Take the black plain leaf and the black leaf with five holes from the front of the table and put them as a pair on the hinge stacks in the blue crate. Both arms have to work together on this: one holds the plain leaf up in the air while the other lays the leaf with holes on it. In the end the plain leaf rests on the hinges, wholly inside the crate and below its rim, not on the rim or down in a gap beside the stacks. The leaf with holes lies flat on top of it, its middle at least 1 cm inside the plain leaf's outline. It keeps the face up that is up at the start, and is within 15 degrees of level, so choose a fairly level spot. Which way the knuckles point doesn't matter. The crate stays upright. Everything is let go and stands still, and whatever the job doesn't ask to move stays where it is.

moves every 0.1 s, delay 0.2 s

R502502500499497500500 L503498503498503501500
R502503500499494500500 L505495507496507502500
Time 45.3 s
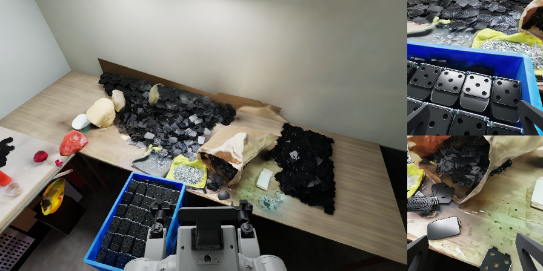C549 R562808382500537593600500500089e557794223 L442807384501536593600499499089e448795225

R505506500498490498500 L509489513494512503500
R506508500497487498500 L512482519494515504500
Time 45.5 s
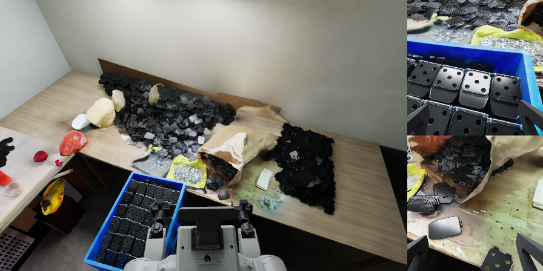C549 R562809382497538593600501502089e559794223 L442808384503539592600500497089e446796225

R508509500496486497500 L513480522493516505493
R509509500496486497500 L513481521493516505493
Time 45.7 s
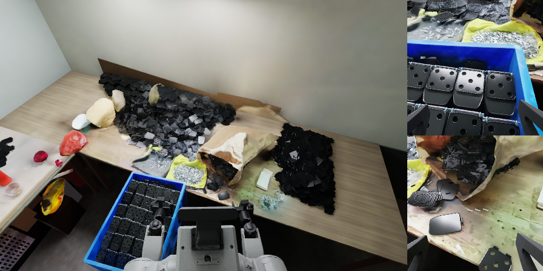C549 R563810382490539592599501510089e565794223 L445807386511544589599501487089e440797229

R507508501497486498500 L513481521493517504494
R508508502497487498500 L512482521493517504500
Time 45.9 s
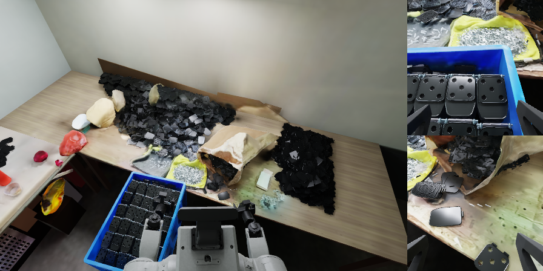C549 R565813381482542589598500520089e573793224 L448804389520551584597503475084e431799237

R508508501497486498500 L511482522493516505495
R507507501497486498500 L510482522493516506500
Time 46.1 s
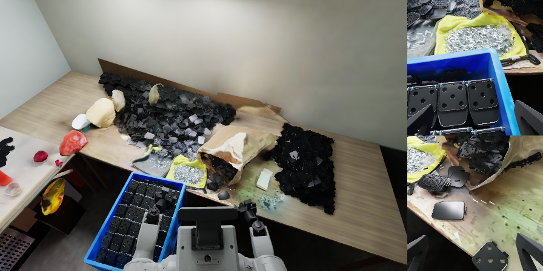C549 R566815381474544586596500529089e581792226 L452801392529556577593503463081e422799246

R509507502497486497500 L513483522493516505500e393451574
R508508502497486497500 L514485521491519506500e386435584
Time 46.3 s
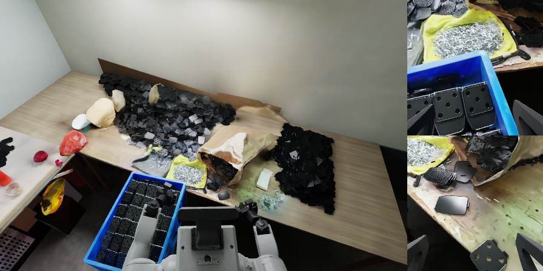C549 R568817381466547582592500539089e588791228 L455798395536561571588503453078e412798255

R509508502497486497500 L521490520489524507495e393428593
R509508501497486498500 L526490523489527508495e405424603
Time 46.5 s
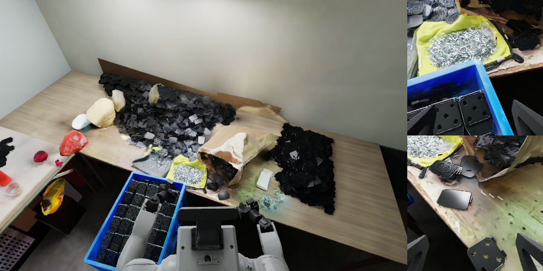C549 R569819381458549577588500548089e596789231 L458796397540562567585502447077e403795263

R508507501498487498500 L530494524491529508500e420427602
R507507502498489498500 L535501522493530508500e436431598
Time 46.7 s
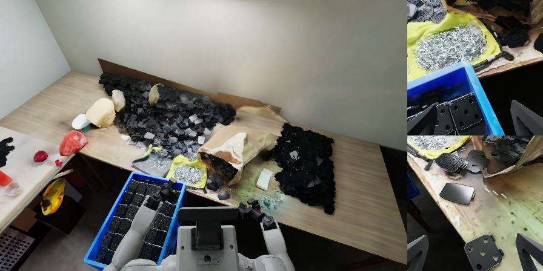C549 R571820382452551571583500556089e603787234 L463796398546565561580501439073e394790270

R504505501498491499500 L532505519494527507500e449438587
R503505501498492499500 L537509516496528506500e462445581
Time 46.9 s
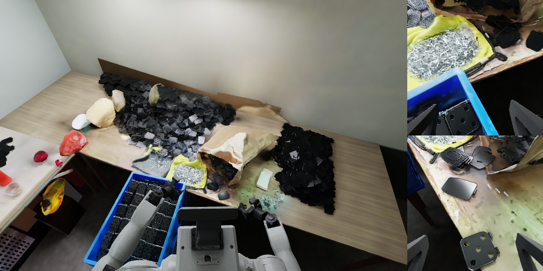C549 R573822382447552566578500563089e608785237 L467795400550567555574501432072e387786279

R503506501498491498500 L540513515498528505500e474452576
R503508500498490498500 L542516514500527504500e484460570
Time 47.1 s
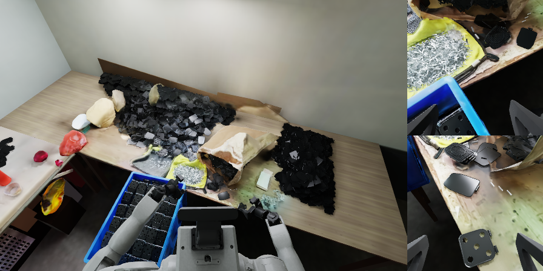C549 R574823382443554562574500567089e612784240 L472796401554568549567501426072e383781286

R505506502498491498495 L547519513501526503500e496469565
R505507502498491499495 L549520512501525502500e505477560
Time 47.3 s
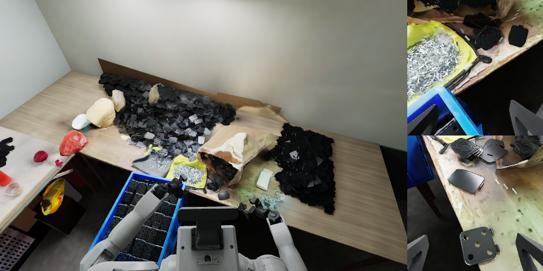C549 R574825382439555557569501572089e615783243 L477798401557570543559501419072e381777293

R504508501498491499500 L552520511502524502500e514485556
R502505501499494499500 L540514511503518501500e514489544
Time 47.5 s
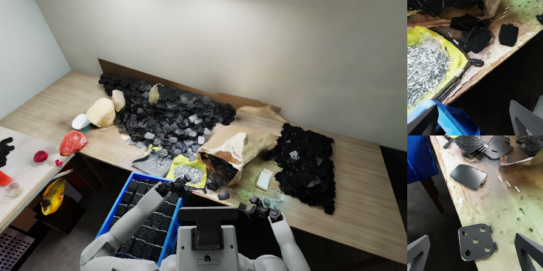C549 R576826382436556553565502576085e618782246 L483801402561570536550500414072e380774300

R501508502499495499500 L541512511503514500500e519496537
R499513501498493499500 L540509510503510499500e524503529
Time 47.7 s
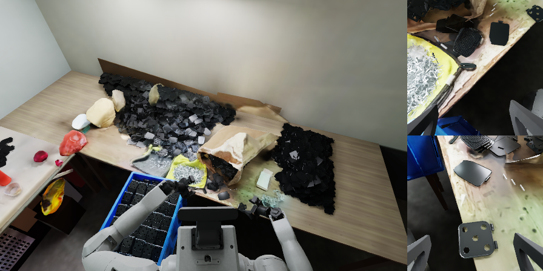C549 R577828382434557549561503579084e620781248 L490805402564571529540501408072e381772306

R500516502498492499500 L538507509503507499500
R502509503499495499500 L526503505501504499500
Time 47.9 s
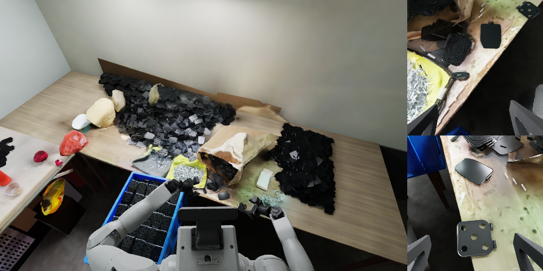C549 R577830382432557545557503582084e621780251 L497809403566571524531502405072e384772313

R499510505 L526506503501502499500
R495515504 L529511503501502499500
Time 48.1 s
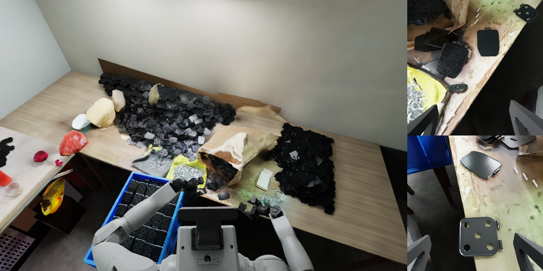C549 R576833382430558541553505584084e622780253 L504812403567571521527503404072e389773316

R493519503 L533514504
R493513501 L529508500
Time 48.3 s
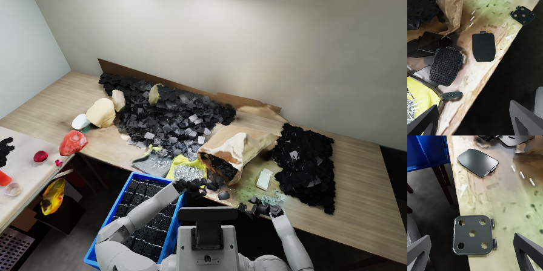C549 R577835383430559541553504585084e622781255 L508814403568571520526503403072e392775318

R496504501 L528508501
R497500500 L529513502
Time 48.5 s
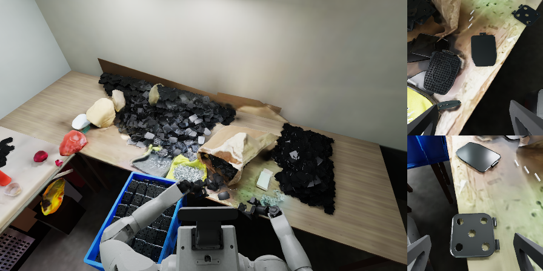C549 R576839384430559540553505585084e621782256 L514818403568571520525503403072e396777319

R498499500 L532517504
L528509499
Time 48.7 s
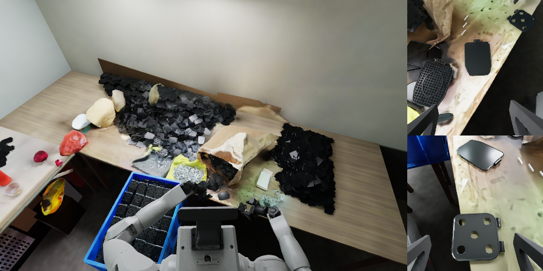C549 R575840383430558540553505585084e620782256 L518820403568571520525503403072e400779320

L526511499
L523517502
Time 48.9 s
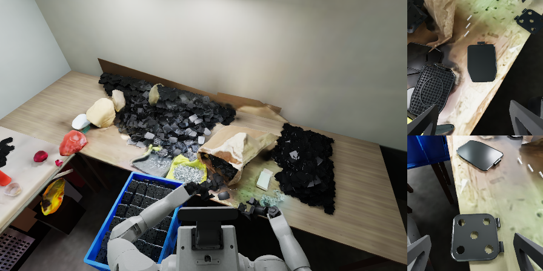C549 R575840384430558540553505585084e620782256 L524823404568571520525504403072e405781321

L520520504
L518513500
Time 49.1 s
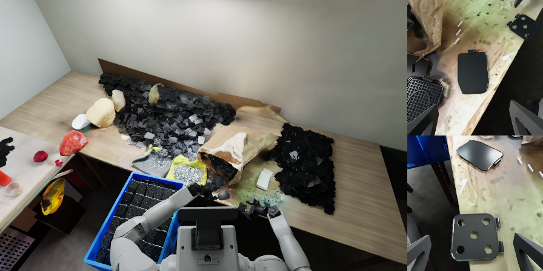C549 R575840384430559540553505585084e620782256 L528826403568570520524503403072e409782321

L513512499
L507512502
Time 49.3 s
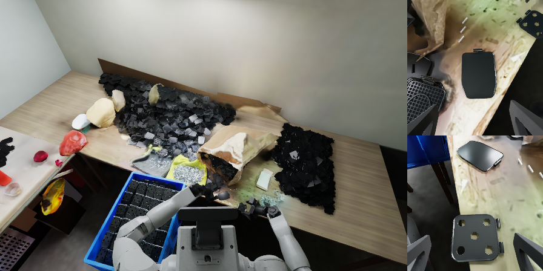C549 R575840384430559540553505585084e620782256 L531830404568571521525504403072e412783322

L504513504
L504510502
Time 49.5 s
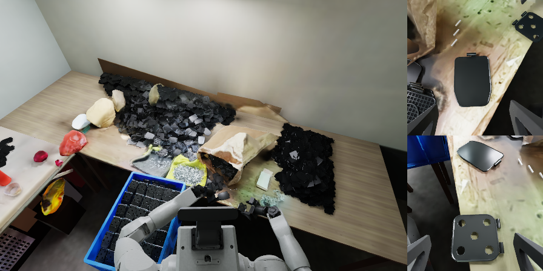C549 R575840384430559540552504585084e620782256 L533832403568570520525503403072e414784322

L505507501
L505505501
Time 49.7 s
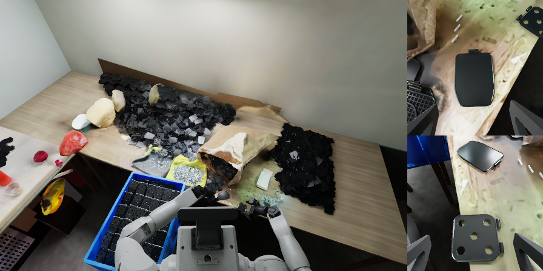C549 R575840384430559540552504585084e620782256 L533835404568570520525504403072e415785321

L504506502
L504507502
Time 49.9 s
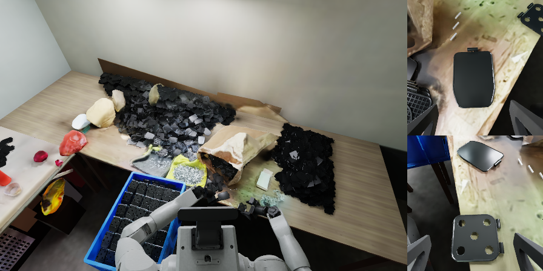C549 R575840384430559540552504585084e620782256 L533836404568570520525503403072e415785321

L504506502
L504502501
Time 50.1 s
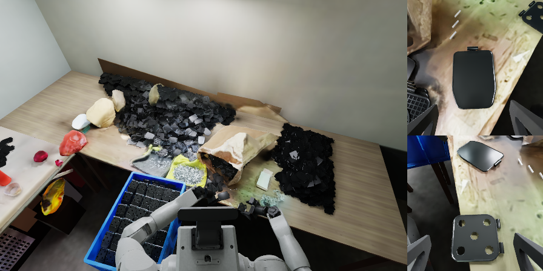C549 R575840384430559540552504585084e620782256 L534838404568570520525504403072e416785321

L504499501
L503498502
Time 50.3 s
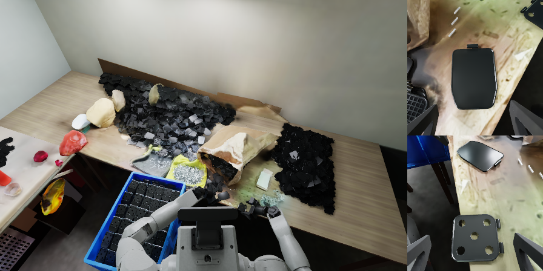C549 R575840384430559540552504585084e620782256 L534839404568570520525503403072e416786321

L503498501
L503498501
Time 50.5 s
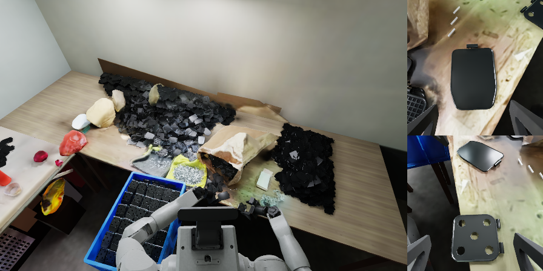C549 R575839384430559540552504585084e620782256 L534840404568570520525503403072e417786321

L502499502
L502499501
L502499501
L502498501
L502499501
L502499501
L502499501
L501499501
L501499501
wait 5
R501507503 L503501501
R501513505500499500500 L505502501500498500500
R502511504 L504502500
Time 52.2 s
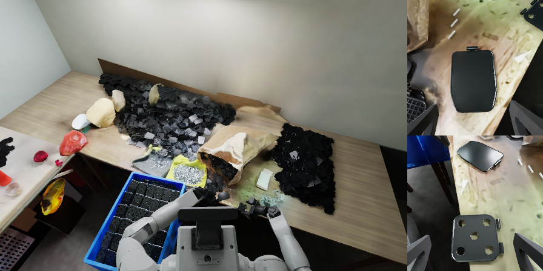C549 R575840384430559540552504585084e620783256 L535840404568570520525504403072e417786321

R500504502 L505504497499498500500
L504506499499496500500
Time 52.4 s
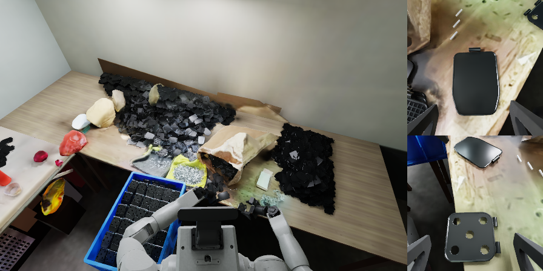C549 R576842385430559540552504585084e619783258 L536840405568570522526504404072e418786321

R500503500 L503508499
R500507500 L502509497
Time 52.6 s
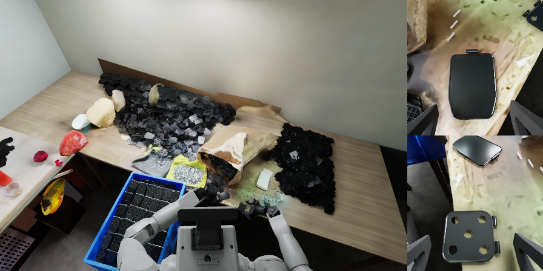C549 R576843385430559540552504585084e619783258 L536841404568570523528504404072e419787320

R500508499 L500507499
R500507499 L500507499
